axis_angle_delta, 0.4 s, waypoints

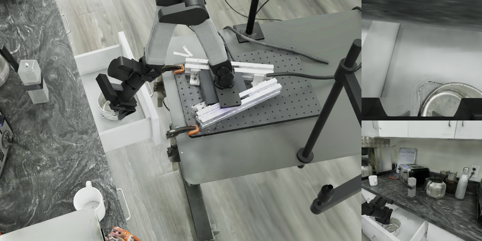R 360 3 66, 65 16 -75, 27 -96 2, 35. Camera 321 874 1334, -11 -53 -84, -98 19 0

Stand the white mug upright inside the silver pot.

position: 1.4 0.0 7.1; rotation: -0.04 -1.00 -0.04 2.6; gripper: 3.4
